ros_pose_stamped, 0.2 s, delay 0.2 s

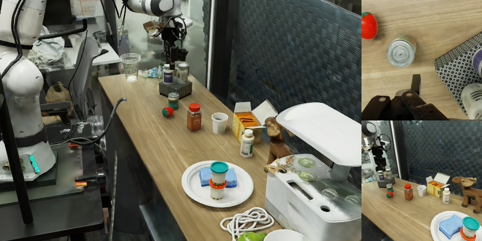R 547 335 170, -1 -2 -100, -2 100 -2, 63. Camera 229 -1097 745, 22 84 -50, 97 -24 1
pose: {position: {x: 0.5470, y: 0.3355, z: 0.1699}, orientation: {x: 0.009, y: -1.000, z: 0.009, w: 0.006}}
gripper: {position: 0.0635}

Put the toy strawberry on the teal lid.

pose: {position: {x: 0.5238, y: 0.2765, z: 0.1559}, orientation: {x: 0.097, y: -0.995, z: 0.003, w: 0.001}}
gripper: {position: 0.0637}
